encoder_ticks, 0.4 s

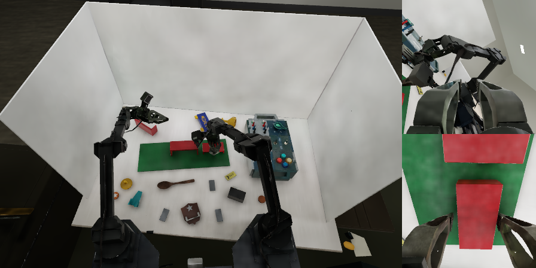R joints 20 42 -9 -1 56 -69, 459 -114 26, -1 0 -100, 100 1 -1, 65. L joints 2 63 -41 -91 116 48, 492 117 252, -37 -91 17, -39 32 86, 20. Camera -167 -8 1059, 57 -4 -82, -6 -100 1
2276,2529,1944,2035,2689,1263,65,2073,2763,1578,1010,3372,2589,20

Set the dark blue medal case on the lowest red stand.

2275,2474,1927,2038,2756,1271,66,2073,2763,1578,1010,3372,2589,20
